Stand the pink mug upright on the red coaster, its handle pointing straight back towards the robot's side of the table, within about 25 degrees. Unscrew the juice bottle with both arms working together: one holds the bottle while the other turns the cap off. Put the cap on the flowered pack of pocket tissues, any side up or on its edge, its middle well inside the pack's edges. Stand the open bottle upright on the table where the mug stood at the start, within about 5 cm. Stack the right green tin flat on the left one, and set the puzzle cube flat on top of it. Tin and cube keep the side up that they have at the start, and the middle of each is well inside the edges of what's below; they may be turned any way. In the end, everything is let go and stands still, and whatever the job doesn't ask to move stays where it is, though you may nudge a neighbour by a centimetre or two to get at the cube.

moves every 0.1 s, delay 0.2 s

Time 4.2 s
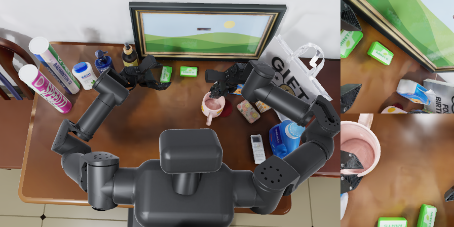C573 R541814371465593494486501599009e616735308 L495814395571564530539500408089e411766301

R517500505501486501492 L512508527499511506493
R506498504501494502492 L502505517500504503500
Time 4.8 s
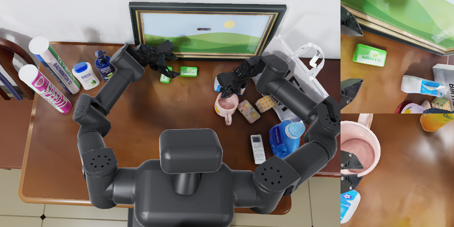C573 R552817371469594485460502592009e616734308 L505820405569572510515499401077e427758321

R496495502 L494500504
R498497502 L496499503
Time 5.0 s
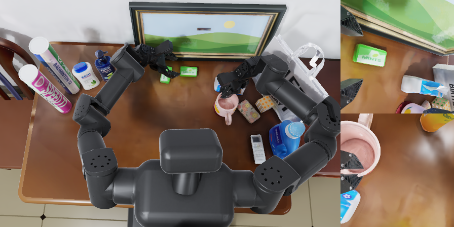C573 R551817371468594485460501592009e616734308 L505820405569572510515499401077e427758321

R499498501 L497499502
L499499501
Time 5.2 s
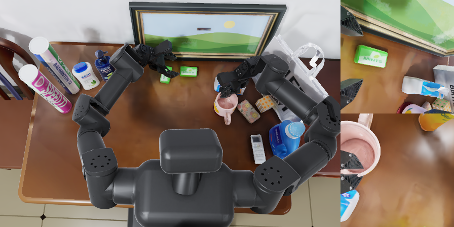C573 R551816371467593485460501592009e616734308 L504820406569572511516500401077e427758321

hold
hold
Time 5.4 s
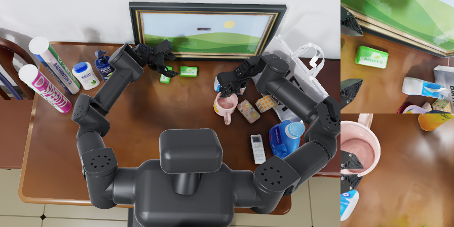C573 R551816371467593485460501592009e617734308 L503820406568572511516500401077e427758321

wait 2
R500506500 L506506501
R501512500 L512512502
R501514499 L524522502
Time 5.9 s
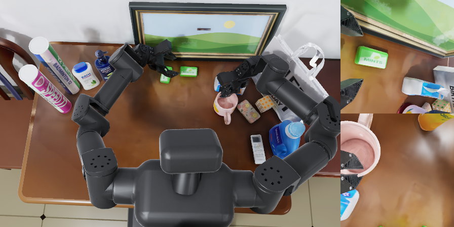C573 R551816372467593486460500592009e616734308 L504820407569572512517500401077e427758321

R501512498 L530529504
R500506499500500500522 L529528503
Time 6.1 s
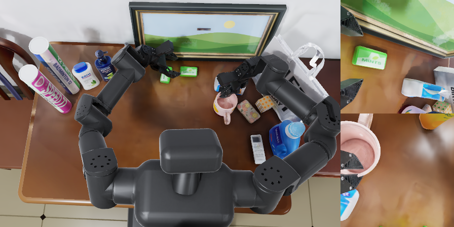C573 R551818372467593486460500592009e616734308 L507823407569572512517500401077e430759322

R501504499500500499522 L522523503
R500502500500500499518 L516518503
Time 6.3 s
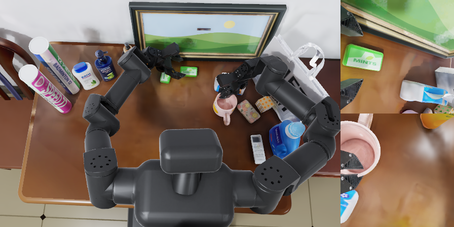C573 R551819372467593486460500592010e616735308 L513828408569572512516500401077e437759323

R501502500500500499507 L514515502
R502491500500503500500 L508509501500500501460
